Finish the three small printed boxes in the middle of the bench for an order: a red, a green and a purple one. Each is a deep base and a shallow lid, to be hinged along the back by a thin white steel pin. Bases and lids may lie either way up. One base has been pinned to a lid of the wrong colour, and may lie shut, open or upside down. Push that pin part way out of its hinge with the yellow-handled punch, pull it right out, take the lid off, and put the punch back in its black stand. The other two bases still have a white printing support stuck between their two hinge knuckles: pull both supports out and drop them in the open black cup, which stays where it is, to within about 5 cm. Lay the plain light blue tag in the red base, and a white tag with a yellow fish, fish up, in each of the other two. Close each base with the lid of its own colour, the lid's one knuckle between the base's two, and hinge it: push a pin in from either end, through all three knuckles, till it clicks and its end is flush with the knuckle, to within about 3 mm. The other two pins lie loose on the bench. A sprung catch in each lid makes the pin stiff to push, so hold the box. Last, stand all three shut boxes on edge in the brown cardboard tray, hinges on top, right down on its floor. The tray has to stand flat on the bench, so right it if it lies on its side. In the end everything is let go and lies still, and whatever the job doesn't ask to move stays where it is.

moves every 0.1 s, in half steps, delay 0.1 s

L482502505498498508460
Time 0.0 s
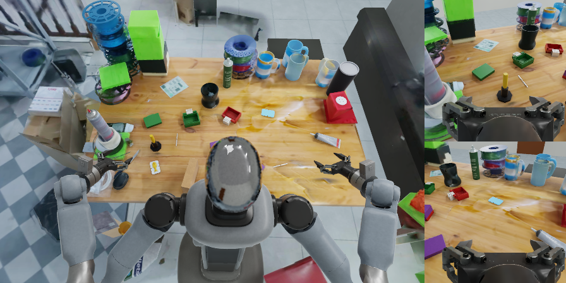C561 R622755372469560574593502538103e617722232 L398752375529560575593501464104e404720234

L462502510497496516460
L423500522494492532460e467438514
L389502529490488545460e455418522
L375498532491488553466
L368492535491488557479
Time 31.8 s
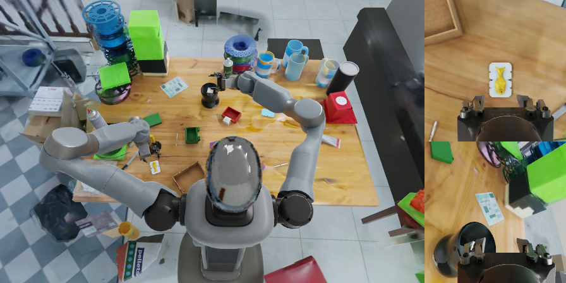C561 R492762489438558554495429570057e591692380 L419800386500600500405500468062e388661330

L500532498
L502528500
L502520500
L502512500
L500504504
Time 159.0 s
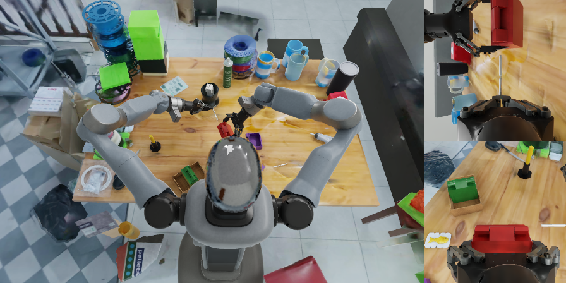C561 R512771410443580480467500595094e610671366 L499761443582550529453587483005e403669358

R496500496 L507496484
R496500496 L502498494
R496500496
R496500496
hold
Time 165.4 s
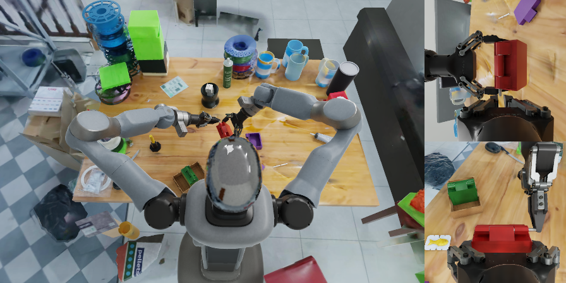C561 R511771409442579480467500595094e610672366 L507761425582549529453587486012e397667350

L491500524530522507500
L497500514551536510500
L496502506555540509500
L496500508555542509500e499524512
L498500510555542509488e503522514
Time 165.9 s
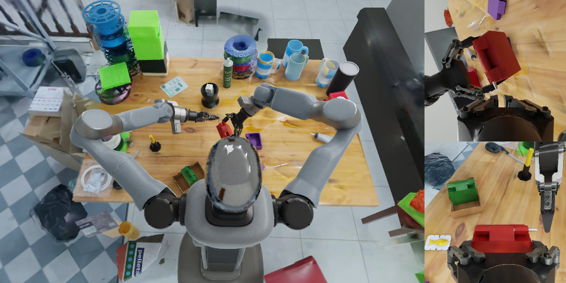C561 R511771409442579480467500595094e610672366 L506761427586546521449580532012e398671354

L497498512555540509488
L498500510555540509495
L500500508557542509500
L498502508557542509500
L498500510555540509500
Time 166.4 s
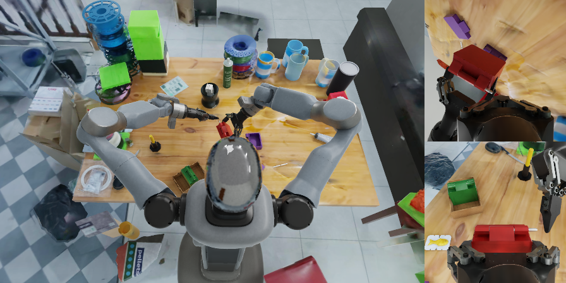C561 R511771409442579480467500595094e610672366 L507761428589545509468545584000e401673358

L498500510549536510500
L498498508542530508500
L498498508522516503500
L498498506506504502500
L498500506
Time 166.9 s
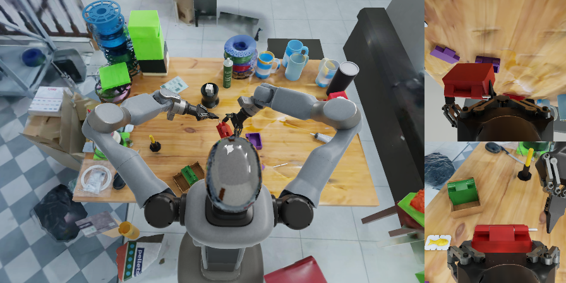C561 R511771409442579480467500595094e610672366 L507761429587549502490513599000e405673361

hold
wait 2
L502498494
L503494486
L507496478
L507500476
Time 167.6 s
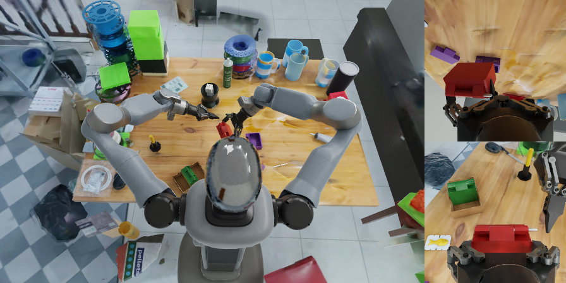C561 R511771409442579480467500595094e610672366 L507760427587549503490512599000e404672360

L507502474
L507500474
L509500474
L511500469
L509500470
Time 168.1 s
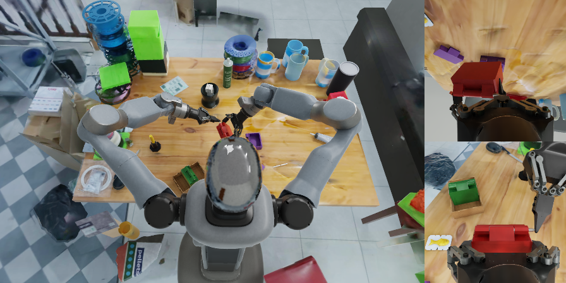C561 R511771409442579479467501594094e610672366 L509760422587549504489511599000e403670358

L507502474
L505502482
L503502486
L502502490
L500502496
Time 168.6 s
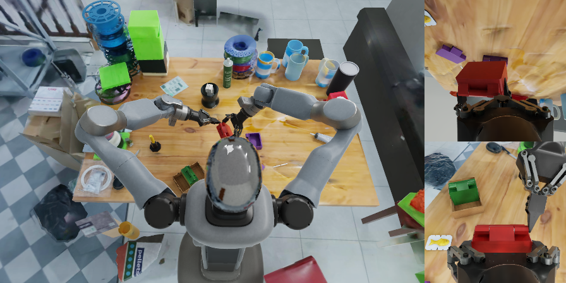C561 R511771409442579479467501594094e610672366 L509760420587549504489511599000e402670357

L495502514
L490502535
L489502531
L495500516
hold
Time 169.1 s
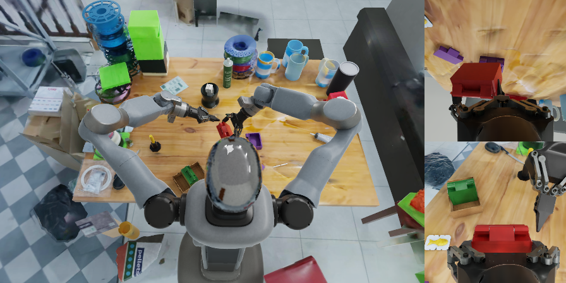C561 R511771410442579480468500595094e610672367 L508760424587549503490512599000e404671359

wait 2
R486500493496496504490 L495498512
R471502485494492510490 L489498523
R432506469487486523490 L470500552
R404510455479480531490 L455500572
R389514447478478537490 L438500593
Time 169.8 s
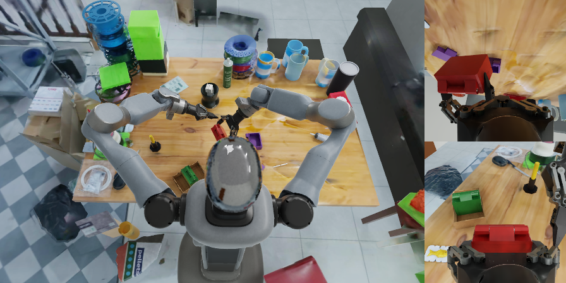C561 R501771405435570470460502591094e606678370 L504760430587549501491513599000e405673361

R389512451478478539490 L431500600
R400508455480482539490 L444502581
R408506460482486537490e449602525 L459502560
R441504475487492525490 L481500529
R465504486493496512490 L491498512
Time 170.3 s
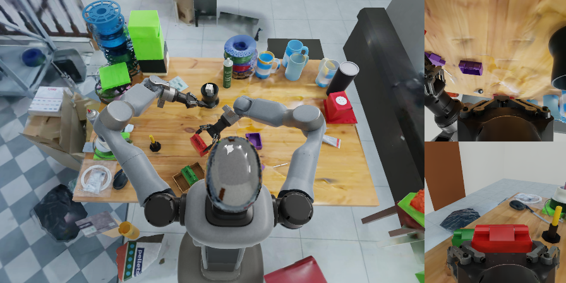C561 R476773392425540447443502582094e593700380 L492760447587549502490512599000e410679367

R486498499
R492498498
hold
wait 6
R503500484
R506500466
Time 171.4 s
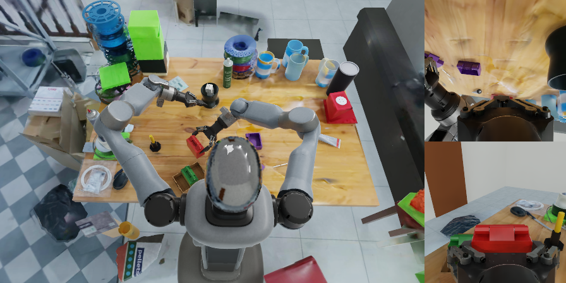C561 R473773391424535446443501582094e592704380 L492760448587549503490512599000e410680368

R516504427
R521504401
R521508397500498498490
R517510407
R511528439
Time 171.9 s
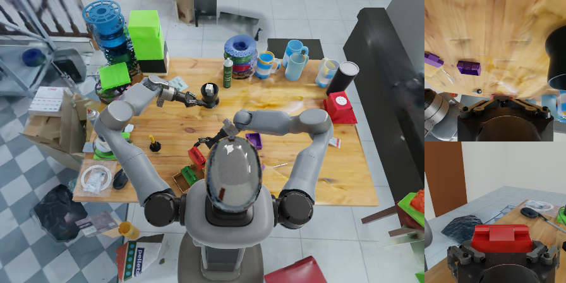C561 R476775373423536447444500583094e601701377 L492760448587549503490512599000e410680368

R506544468
R499548486
R494544492
R494532494
R498522494
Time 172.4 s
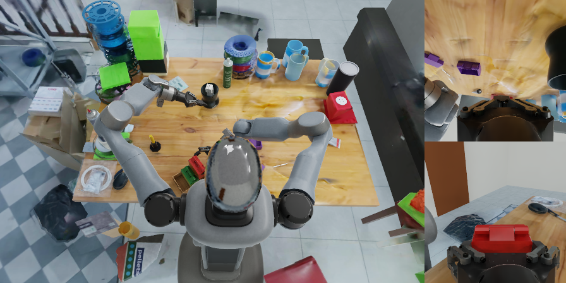C561 R476784367424536446443501582094e601704377 L492760448587549503490512599000e410680368

R500516498
R502514498e488494505
R502518500e488494507
R502520500
R502516502
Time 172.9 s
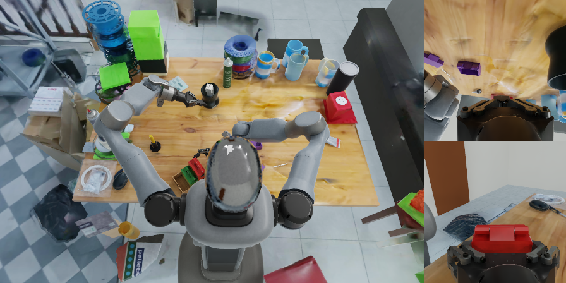C561 R476787366424536446443501582094e598705378 L492760448587549503490512599000e410680368

R504514498
R504510498
R504508498
R502504500
R502504500
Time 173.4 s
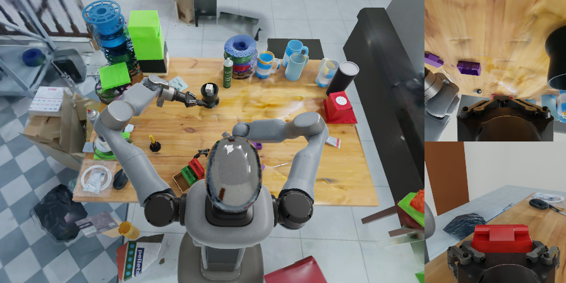C561 R476789366424536447443501582094e598706378 L492760448587549503490512599000e410680368

R502504500
R504504498
R504504498
R502504498
R502504500
R502502500
R502502498
R502502498
R502502498
R502502498
R502502498
R502502498
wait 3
R502508500
R502514500
R500522500
R498526502
R500526502
